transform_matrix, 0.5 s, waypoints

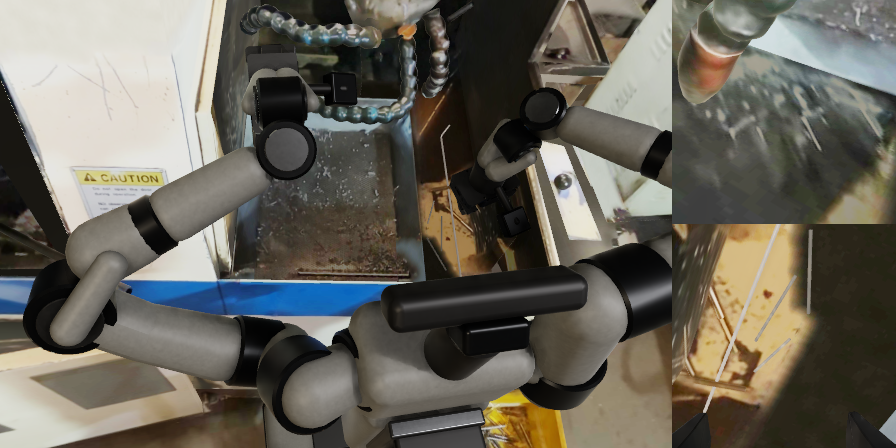R 314 -206 157, 5 -11 -99, -27 96 -12, 49. L 394 156 372, 54 1 -84, -84 1 -54, 89. Camera -136 182 965, 47 -13 -87, -14 -99 7
right matrix: -0.961 -0.270 0.054 0.314 -0.274 0.956 -0.107 -0.206 -0.023 -0.118 -0.993 0.157; gripper: 0.049
left matrix: 0.001 -0.839 0.545 0.394 -1.000 0.007 0.012 0.156 -0.013 -0.545 -0.838 0.372; gripper: 0.089

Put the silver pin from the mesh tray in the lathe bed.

done
